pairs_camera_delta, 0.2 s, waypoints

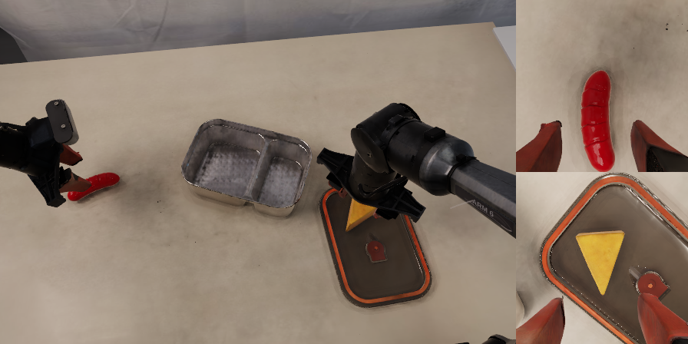R 166 42 679, 10 38 92, 80 53 -30, 53. L -313 0 746, 37 27 89, 43 80 -43, 49. Camera 717, 0 -50 -86

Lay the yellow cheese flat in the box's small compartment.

R: position x=+3 y=+13 z=+26 rotation rx=+0.0 ry=-0.1 rz=-0.9 grip=+1 | L: position x=+11 y=-9 z=-18 rotation rx=+1.1 ry=+1.3 rz=-5.3 grip=+1
